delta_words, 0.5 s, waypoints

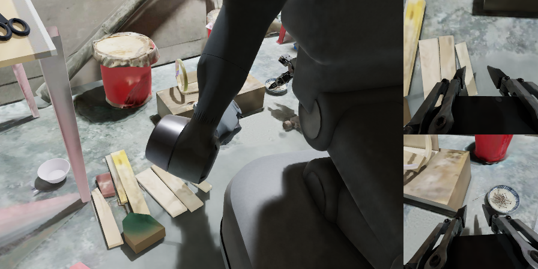R 299 840 1341, -49 76 43, 68 2 74, 38. L -13 853 908, -23 90 38, 84 -1 54, 50. Camera 921, 0 64 77, 100 0 0

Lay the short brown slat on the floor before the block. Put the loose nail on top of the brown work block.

R left 5 down 31 away 4 tipnear 3 cw 9 tipright 1 open 1 L left 6 down 13 near 31 tipnear 2 ccw 13 close 1
